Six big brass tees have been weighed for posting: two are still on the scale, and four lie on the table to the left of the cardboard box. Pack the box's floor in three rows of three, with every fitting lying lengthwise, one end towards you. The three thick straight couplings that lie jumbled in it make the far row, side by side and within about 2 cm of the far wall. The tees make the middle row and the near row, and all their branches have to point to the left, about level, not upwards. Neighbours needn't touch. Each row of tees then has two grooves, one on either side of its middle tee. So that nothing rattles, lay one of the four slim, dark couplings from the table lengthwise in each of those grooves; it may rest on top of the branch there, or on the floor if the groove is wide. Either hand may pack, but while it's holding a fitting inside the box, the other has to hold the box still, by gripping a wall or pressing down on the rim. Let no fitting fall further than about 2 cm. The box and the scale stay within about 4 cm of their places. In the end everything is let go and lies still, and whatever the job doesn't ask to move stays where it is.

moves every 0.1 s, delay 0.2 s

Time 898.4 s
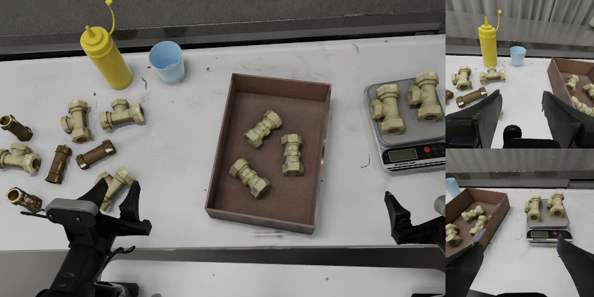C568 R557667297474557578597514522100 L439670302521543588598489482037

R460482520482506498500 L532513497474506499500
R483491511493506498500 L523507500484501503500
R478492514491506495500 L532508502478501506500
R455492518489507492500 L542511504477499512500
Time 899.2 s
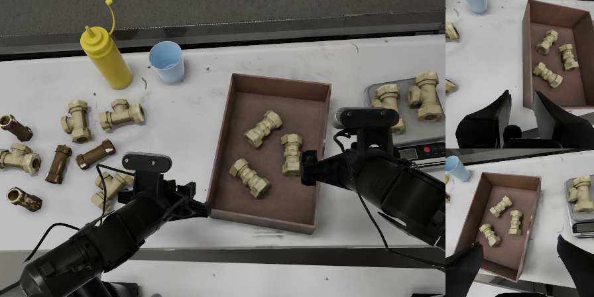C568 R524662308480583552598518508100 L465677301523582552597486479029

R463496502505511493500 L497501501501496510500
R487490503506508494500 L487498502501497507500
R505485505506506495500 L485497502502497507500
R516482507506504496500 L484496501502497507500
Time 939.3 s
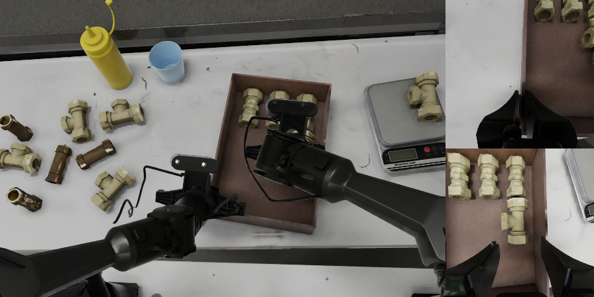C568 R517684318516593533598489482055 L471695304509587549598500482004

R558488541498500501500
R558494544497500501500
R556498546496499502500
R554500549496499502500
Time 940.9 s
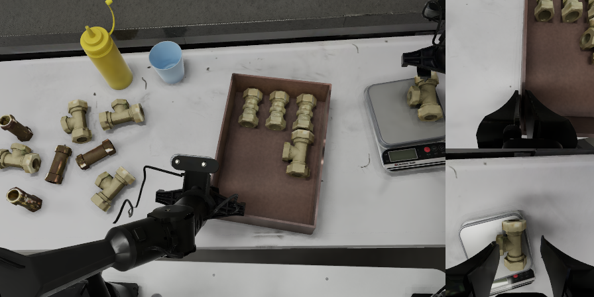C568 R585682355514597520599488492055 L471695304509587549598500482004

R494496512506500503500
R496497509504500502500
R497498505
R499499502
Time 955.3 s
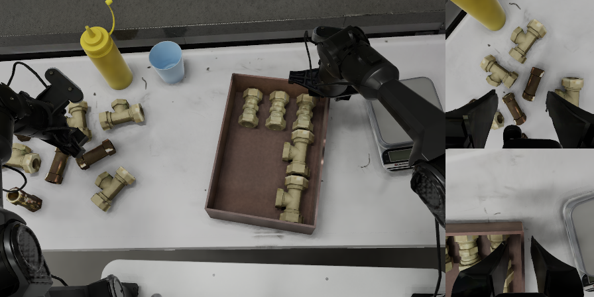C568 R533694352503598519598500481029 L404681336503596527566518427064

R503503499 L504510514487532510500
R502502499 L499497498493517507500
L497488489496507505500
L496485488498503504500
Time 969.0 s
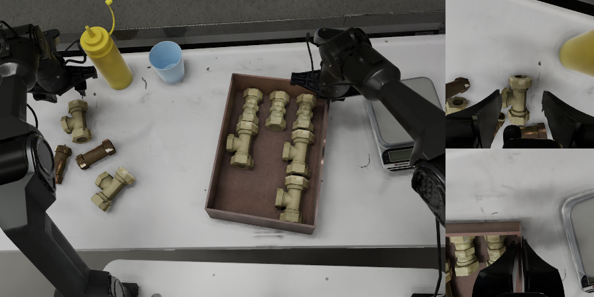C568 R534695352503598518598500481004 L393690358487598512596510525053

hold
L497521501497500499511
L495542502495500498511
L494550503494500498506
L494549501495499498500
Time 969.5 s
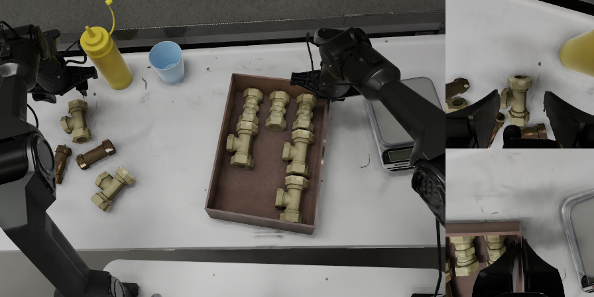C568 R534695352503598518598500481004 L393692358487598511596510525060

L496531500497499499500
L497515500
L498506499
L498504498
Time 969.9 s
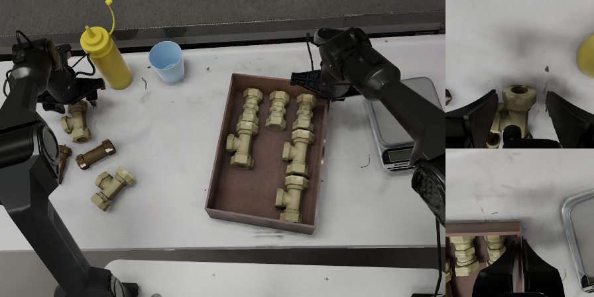C568 R534695352503598518598500481004 L392706359488599507597510524063

L498504498
L499504498
L499504498
L499503499
L500501499
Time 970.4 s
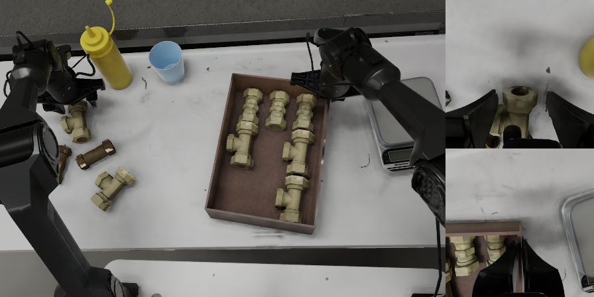C568 R534695352503598518598500481004 L392706359488599507596510525063

hold
hold
hold
L500499500500500500460
L500499500500500500460
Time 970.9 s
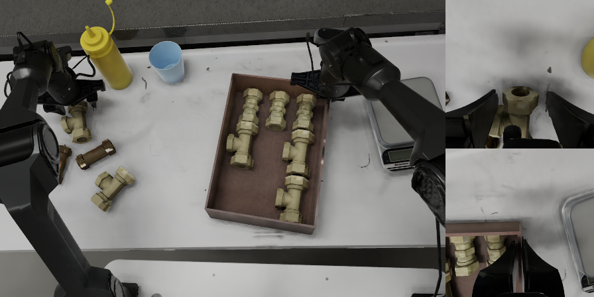C568 R534695352503598518598500481004 L392707359488599507596510525063

L500499500500500500460
L500500500500500500460
L500500500500500500460
L500499500500500500460
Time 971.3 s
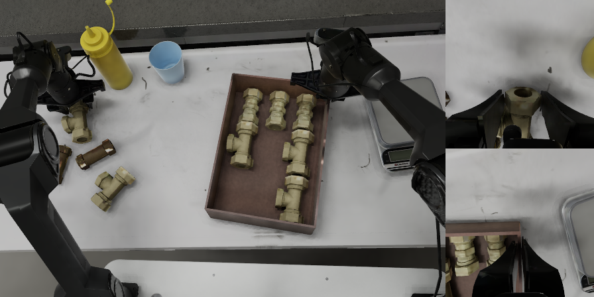C568 R534695352503598518598500481004 L391707359488599507596510525047

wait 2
L500481499
L500463499
L501437500508500503490
L500416502517499506490
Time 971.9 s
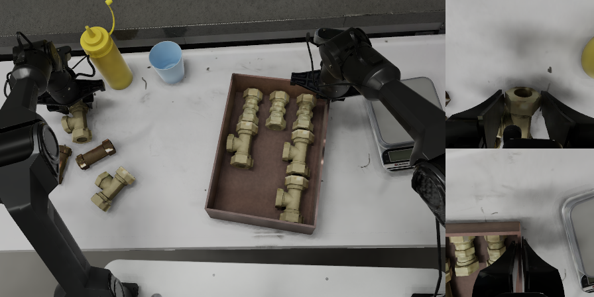C568 R534695352503598518598500481004 L391706358489599505596510525047

L510409499520499507490
L519412494519498506490
L537427486515499504490
L551439481512501503490
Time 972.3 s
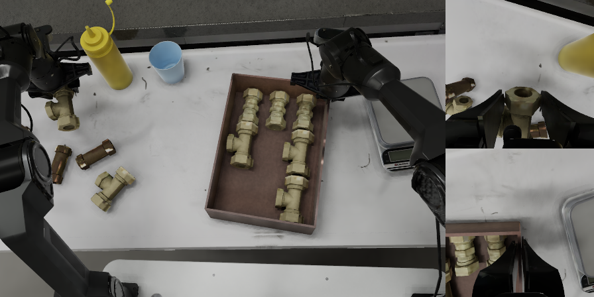C568 R534695352503598518598500481004 L394679357484597521596509528047

L562455478510503502490
L567465476509505502490
L569477476507507501490
L570485476505509501490
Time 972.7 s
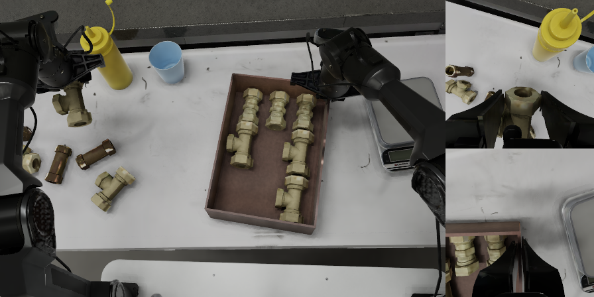C568 R534695352503598518598500481004 L413663348484594530596508526047

L571494477504511500490
L571500477504512500490
L571507477503513500490
L571511478503514501490
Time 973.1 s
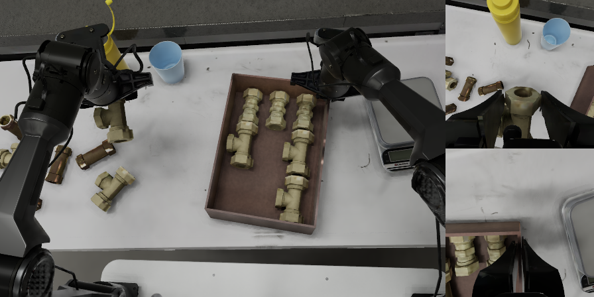C568 R534695352503598518598500481004 L438660337490593534599506514047

L571517480502514501490
L571522482501514501490
L570530484499513503490
L568538485497512505490
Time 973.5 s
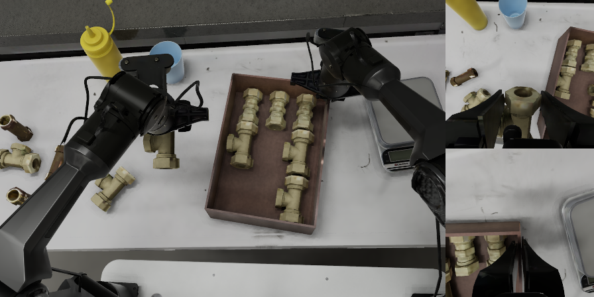C568 R534695352503598518598500481004 L461664325495594534600506498047

L560548487495510507490
L553553489494507508490
L537551496494504509490
L524547500493501511490
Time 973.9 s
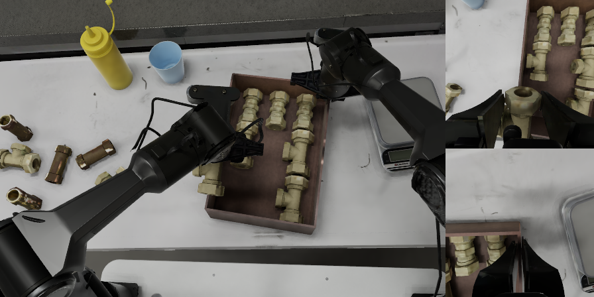C568 R534695352503598518598500481004 L479677317493596527599511487047

L511529504496501508490
L505513505499501505490
L501502504
L501499504
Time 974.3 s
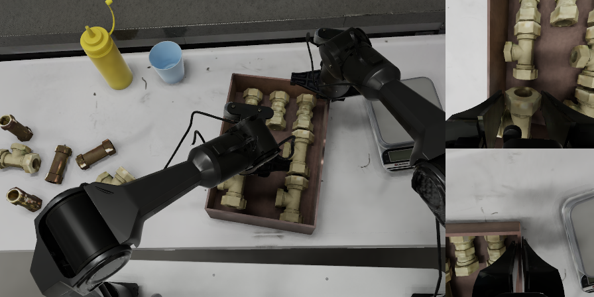C568 R534695352503598518598500481004 L486691315485597520597518484047

L500500503
L500500502
L499500502
L498500501
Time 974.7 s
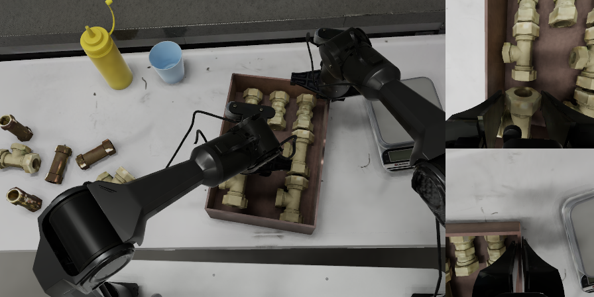C568 R534695352503598518598500481004 L487691316485597520597518484047

L498500501
hold
hold
hold
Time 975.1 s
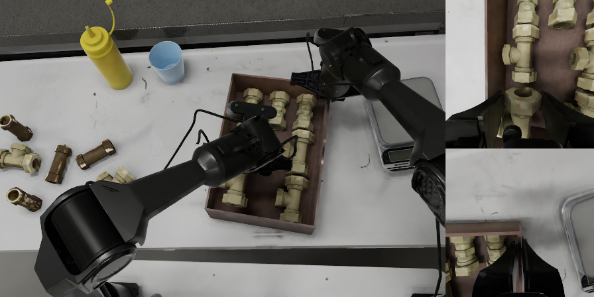C568 R534695352503598518598500481004 L487691316484596521597520483047

hold
L497507498498499502490
L495514496495499505490
L495527496494500506490
L496536496493500506490
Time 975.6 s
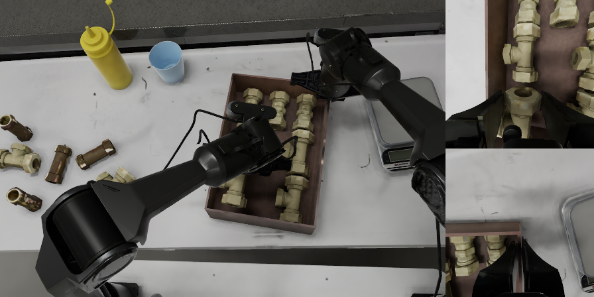C568 R534695352503598518598500481004 L487692316483596520596521483047

L498534497495500503490
L499529498
L499518498
L498509498
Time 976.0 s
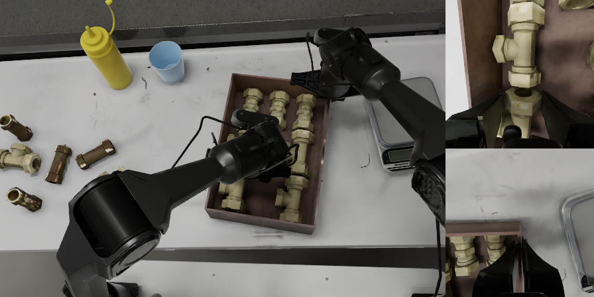C568 R534695352503598518598500481004 L486702316477596515595526481047

L497504498
L496503498
L496503498
L496503498
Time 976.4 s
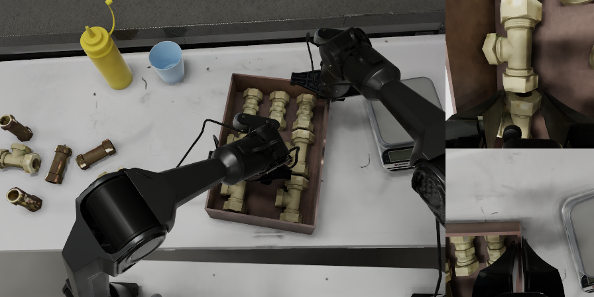C568 R534695352503598518598500481004 L486705316477596515595526481047

L497502498
L498501498
hold
hold
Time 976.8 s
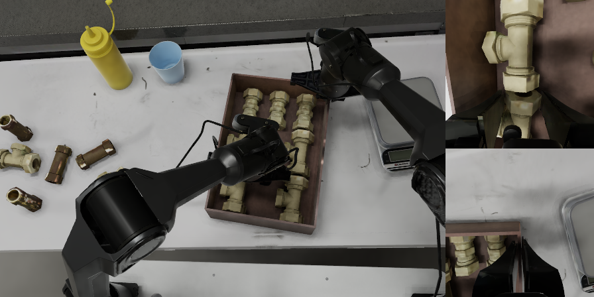C568 R534695352503598518598500481004 L486705315477596514595525481047

hold
hold
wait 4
L500500500500500500514
L500500500500500500507
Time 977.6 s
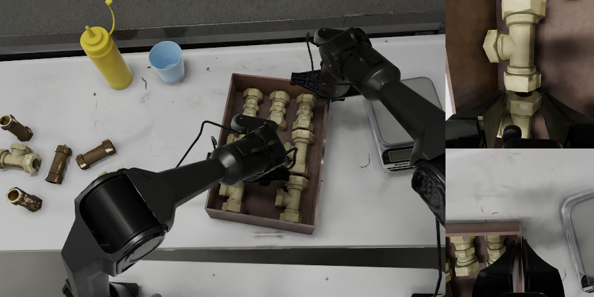C568 R534695352503598518598500481004 L485705315477596514595526481047

L500500500500500500505
hold
hold
hold
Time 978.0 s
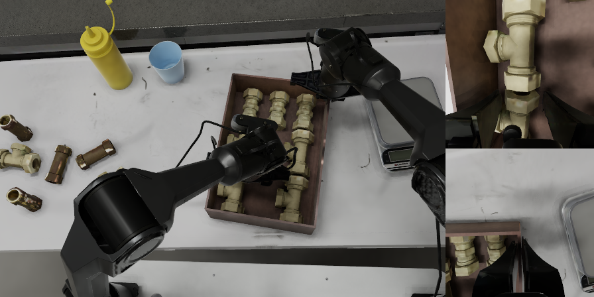C568 R534695352503598518598500481004 L485705315477596515595525481054

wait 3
L505481497503500498500
L510461495505500495500
L500446496505506493500
L490440497503513492500
L463449500499519494500
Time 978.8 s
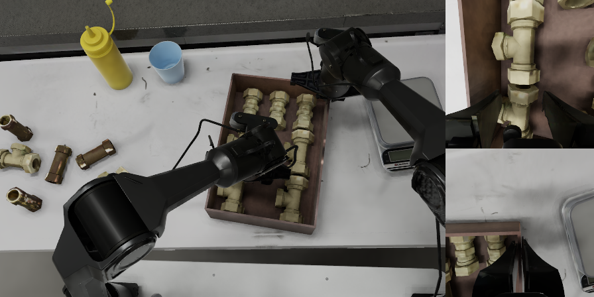C568 R534695352503598518598500481004 L486698314480596517596523482054

L439460501495522497500
L423477502493521498500
L419488502492520498500
L419499503492517497500
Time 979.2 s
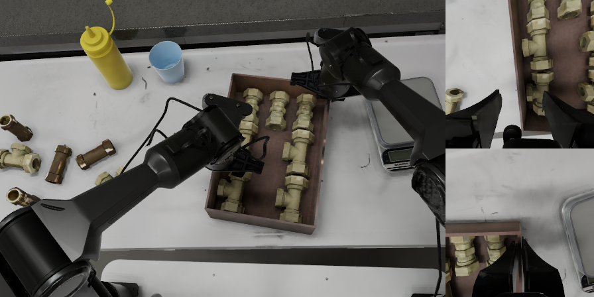C568 R534695352503598518598500481004 L473681315491598518593515466054

L420506503492515496500
L424515504492513494500
L427522504491513493500
L444530505490515492500
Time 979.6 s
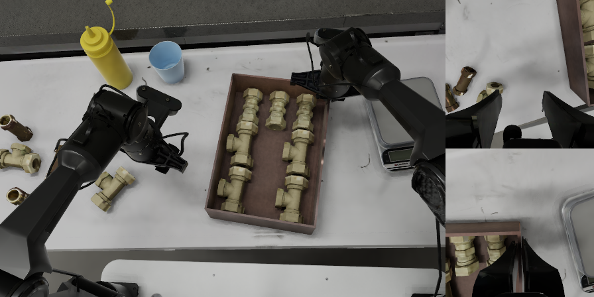C568 R534695352503598518598500481004 L443679316495599509587509451054

L460538505488518491500
L481531505492513492500
L495519506497507494500
L502509507500502497500
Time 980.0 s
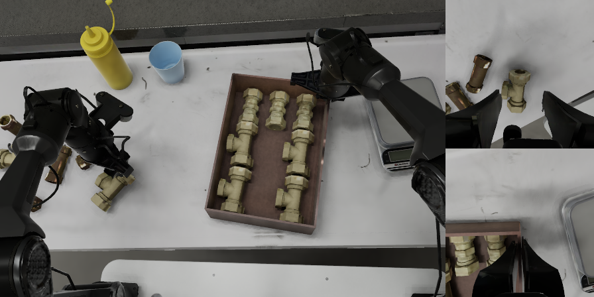C568 R534695352503598518598500481004 L423687316502600496578496438054

L504507506
L504507505
L504507505
L504505505
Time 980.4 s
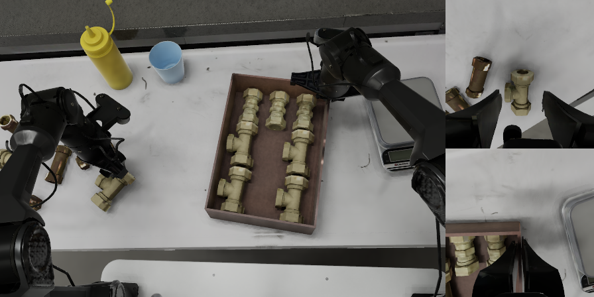C568 R534695352503598518598500481004 L422689317504600495576494435054

L503502504
L502500503
L501499502
hold
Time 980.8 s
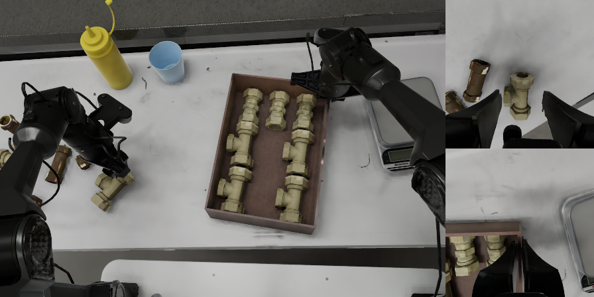C568 R534695352503598518598500481004 L422691318505600495576492436054

hold
hold
hold
hold
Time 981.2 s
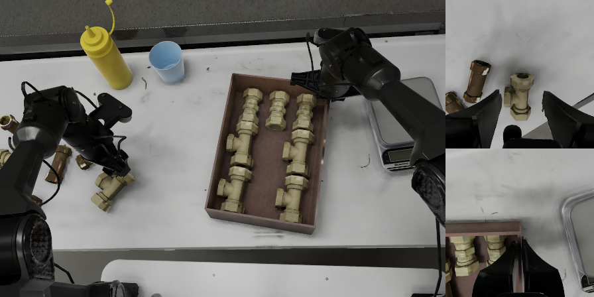C568 R534695352503598518598500481004 L422690318505600495576493436054

hold
L502521497500500499510
L504543495500500499510
L504550494500500500505
L503546495
L502527497
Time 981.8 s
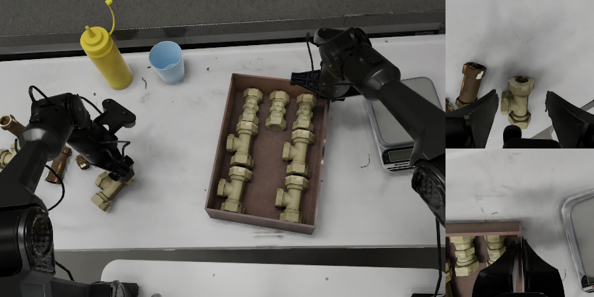C568 R534695352503598518598500481004 L423698317506600495576492436063

L501513497
L501504498
L500502497
L500502496
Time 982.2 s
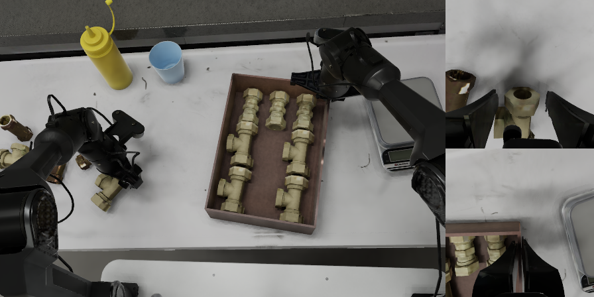C568 R534695352503598518598500481004 L424706317506600496576493436063

L500502497
L500501498
hold
hold
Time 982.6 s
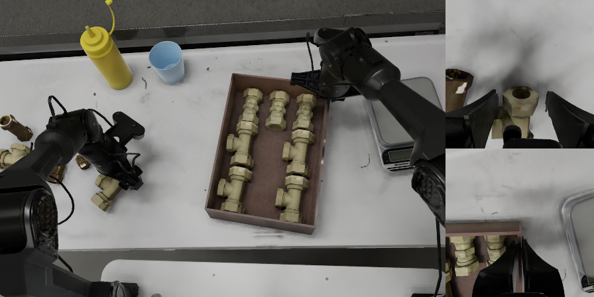C568 R534695352503598518598500481004 L424707316506600495576493436063

L500500500500500500460
L500500500500500500460
L500499500500500500460
L500500500500500500460
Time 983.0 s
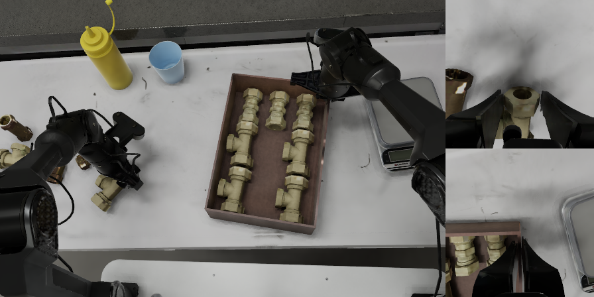C568 R534695352503598518598500481004 L424707316506600495576493436048

L500500500500500500460
L500499500500500500460
hold
hold
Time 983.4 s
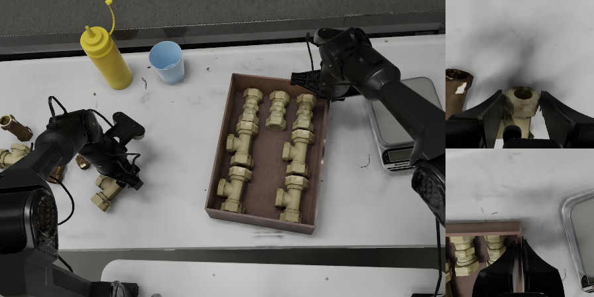C568 R534695352503598518598500481004 L424707316506600495576493436047

L502481500500498499490
L504463500501496499490
L522447506502494498490
L539439514504493497490
L559445519505493495490
L570452521506494494490
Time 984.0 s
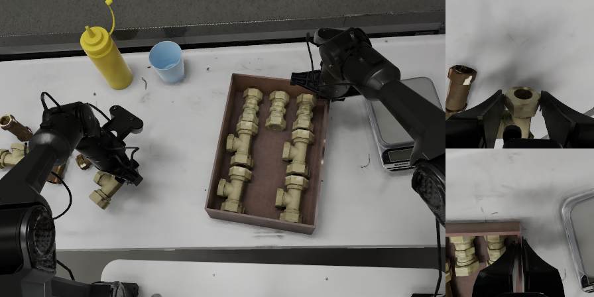C568 R534695352503598518598500481004 L427697317507600496578492438047

L577462523506493492490
L579467524505492491490
L581474526503489490490
L583479526501488490490
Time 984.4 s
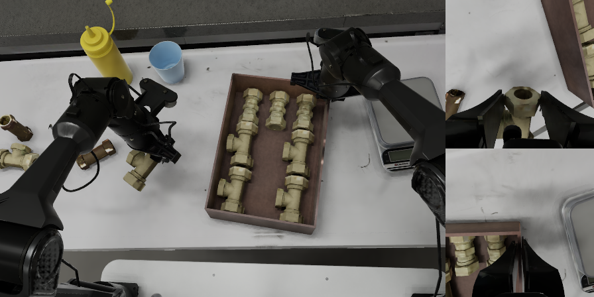C568 R534695352503598518598500481004 L450684323513599502580491441047

L584485526500485489490
L584488526499483488490
L581497526497480489490
L578503525495478489490
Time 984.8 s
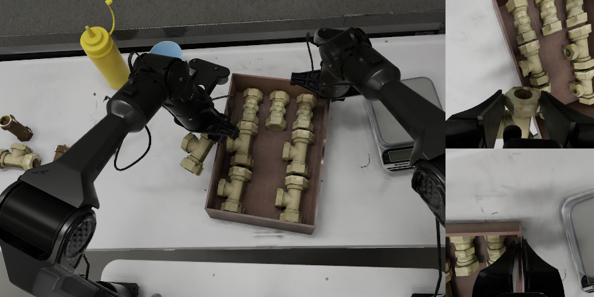C568 R534695352503598518598500481004 L480683330521598502586482453047

L559511520494479492490
L542515516494480494490
L524502512498487495490
L514488511502492495490
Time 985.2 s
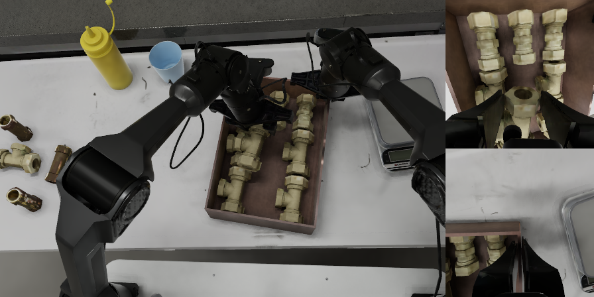C568 R534695352503598518598500481004 L499692334523597496593477471047

L511476510505496494490
L510472510506497493490
L509472509506497494490
L509473509506497494490
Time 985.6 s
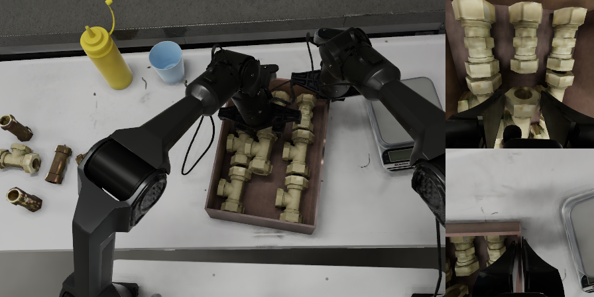C568 R534695352503598518598500481004 L501698334522597493595477479047

L507475508506498495490
L505481506504499496490
L503490503502499498490
L501497501
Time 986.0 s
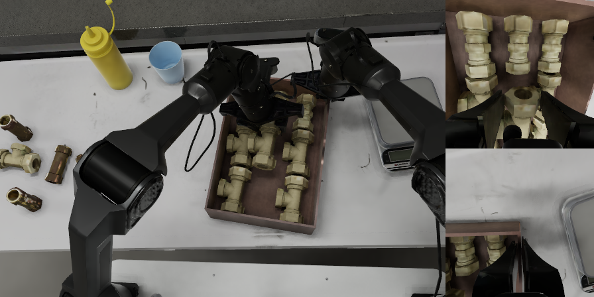C568 R534695352503598518598500481004 L503692336526596497594474480047

hold
hold
L500519502499500501490
L501537504497500502490
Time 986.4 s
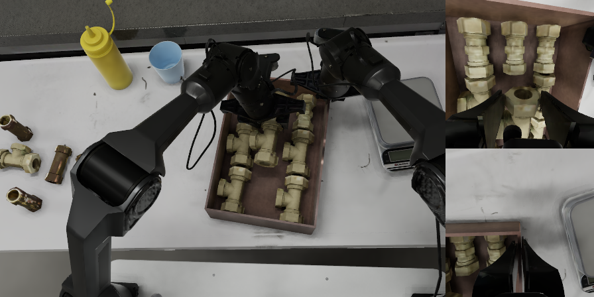C568 R534695352503598518598500481004 L504691336527596498594473481047

L501545503497500502490
L499546500497501502490
L498531499
L498516499
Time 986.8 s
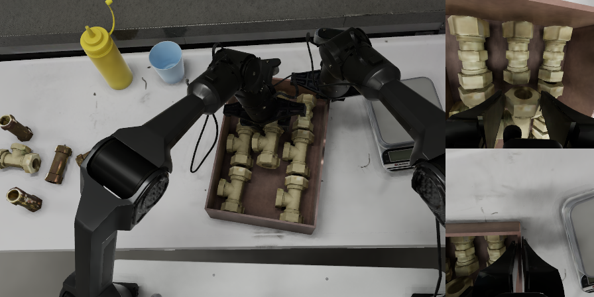C568 R534695352503598518598500481004 L504700337526596497595474482047

L498508499
L498506498
L498506498
L497506497
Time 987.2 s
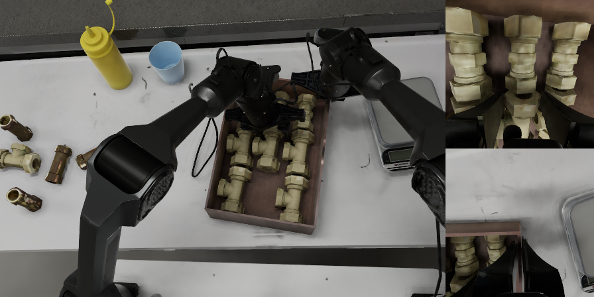C568 R534695352503598518598500481004 L504704338526596497595474482047

L498506498
L498505498
L499503499
hold
hold
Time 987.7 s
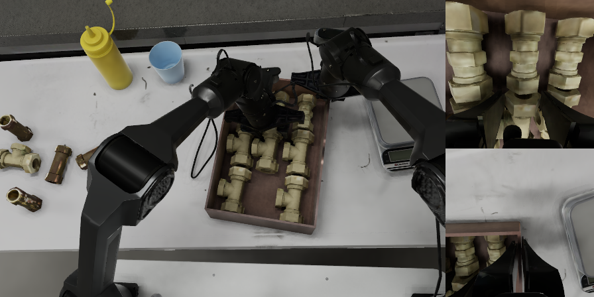C568 R534695352503598518598500481004 L504705337526597496595474481047

L499501500500500501514
L499501500500500501507
L499500500500500500505
L499502500
